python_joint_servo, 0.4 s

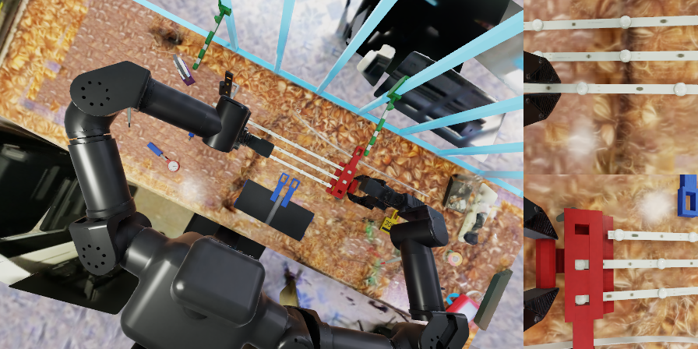R joints 88 -110 -67 -96 -25 10 58, 422 -308 15, -3 35 -94, 100 7 0, 56. L joints -112 38 -122 -122 80 66 -9, 346 162 35, 0 2 -100, -100 -8 0, 11. Camera 295 32 996, -1 -1 -100, 52 -86 0
right.servo_j([1.530, -1.921, -1.172, -1.681, -0.444, 0.167, 1.014])
right.gripper.move(0.056)
left.servo_j([-1.960, 0.656, -2.123, -2.134, 1.397, 1.149, -0.159])
left.gripper.move(0.011)

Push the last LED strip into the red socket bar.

right.gripper.move(0.014)
left.servo_j([-1.955, 0.655, -2.122, -2.136, 1.387, 1.141, -0.159])
left.gripper.move(0.000)
